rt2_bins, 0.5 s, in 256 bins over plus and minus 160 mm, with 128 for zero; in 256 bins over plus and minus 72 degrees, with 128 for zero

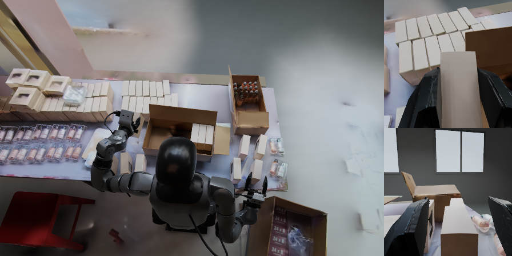R 105 -320 124, 91 -17 38, -18 -98 0, 57. L 302 238 219, 89 -12 -44, -16 -99 -6, 33. Camera -167 -37 1058, 46 2 -89, 7 -100 1

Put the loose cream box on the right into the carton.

0 128 128 128 128 128 128 77 132 90 125 124 120 138 255
